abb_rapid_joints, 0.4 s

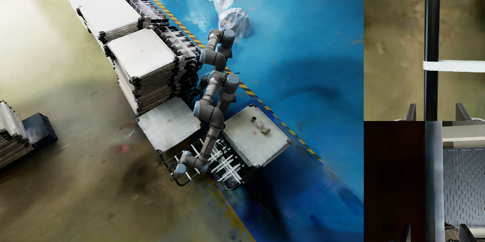R joints -13 -169 -112 -84 -64 93, 373 218 363, 62 78 -6, 6 3 100, 56. L joints -19 -168 -48 -49 83 120, 432 1046 380, 14 4 -99, -75 -65 -13, 47. Camera 388 1268 1934, 2 -45 -89, -100 -7 2
T_ROB_R: MoveAbsJ [-12.8,-168.5,-112.1,-83.6,-64.5,93.2], vmax, fine, tool0;
T_ROB_R: g_MoveTo 55.6;
T_ROB_L: MoveAbsJ [-18.6,-168.4,-47.6,-49.2,83.1,120.2], vmax, fine, tool0;
T_ROB_L: g_MoveTo 46.6;

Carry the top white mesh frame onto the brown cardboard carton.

T_ROB_R: MoveAbsJ [-12.9,-168.9,-111.7,-83.5,-64.7,93.8], vmax, fine, tool0;
T_ROB_R: g_MoveTo 55.2;
T_ROB_L: MoveAbsJ [-18.7,-168.9,-47.5,-49.3,82.9,120.2], vmax, fine, tool0;
T_ROB_L: g_MoveTo 45.9;
